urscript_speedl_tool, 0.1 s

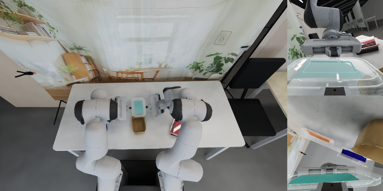R 19 1121 645, -98 21 -7, 15 38 -91, 0. L -126 1116 634, 97 21 14, 5 38 -92, 0. Camera 1255, -1 82 57, 100 1 0

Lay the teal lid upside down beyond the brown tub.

speedl(in_tool([0.066, -0.122, -0.016, 0.01, -0.02, -0.36]), a=5) # right
rq_move(255) # right
speedl(in_tool([-0.058, -0.122, 0.014, 0.00, 0.02, 0.38]), a=5) # left
rq_move(255) # left
